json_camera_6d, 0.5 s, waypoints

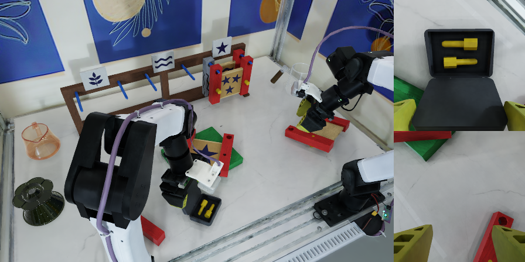R 305 -32 819, -54 50 67, 26 -66 71, 55. L -17 157 727, 22 80 57, -46 59 -66, 82. Camera 693, 0 -71 -70
{"right": {"position": [0.305, -0.032, 0.819], "rotation": [-0.796, -0.561, -0.226, 0.263, -0.657, 0.706], "gripper": 0.055}, "left": {"position": [-0.017, 0.157, 0.727], "rotation": [0.859, 0.121, -0.497, -0.464, 0.593, -0.658], "gripper": 0.082}}

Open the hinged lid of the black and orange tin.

{"right": {"position": [0.305, -0.032, 0.819], "rotation": [-0.797, -0.560, -0.228, 0.261, -0.659, 0.706], "gripper": 0.055}, "left": {"position": [-0.012, 0.159, 0.725], "rotation": [0.846, 0.105, -0.522, -0.474, 0.596, -0.648], "gripper": 0.077}}
